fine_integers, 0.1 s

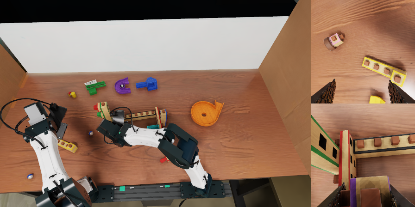R 307 133 104, 71 12 -69, 13 -99 -4, 43. L 250 399 213, 49 29 -82, -15 -90 -41, 57. Camera -150 -30 964, 56 -2 -83, -4 -100 0
30714,13278,10395,-28061,-1634,-11912,4277,24980,39932,21325,-26638,3564,-6661,5708

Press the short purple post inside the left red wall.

30803,12416,8843,-28383,-1628,-12156,0,24980,39933,21325,-26643,3569,-6670,5732
